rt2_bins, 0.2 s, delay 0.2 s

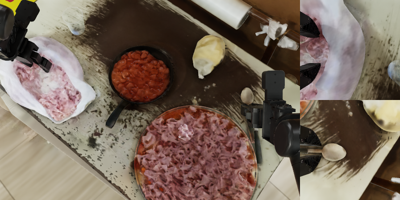R 654 -39 28, 44 24 -86, 53 -85 3, 18. L 428 623 30, 14 3 -99, 21 -98 0, 52. Camera 212 60 913, 32 19 -93, 52 -86 0

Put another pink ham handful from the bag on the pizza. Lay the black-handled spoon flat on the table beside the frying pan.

0 128 128 129 129 128 128 255 129 128 129 128 128 128 255
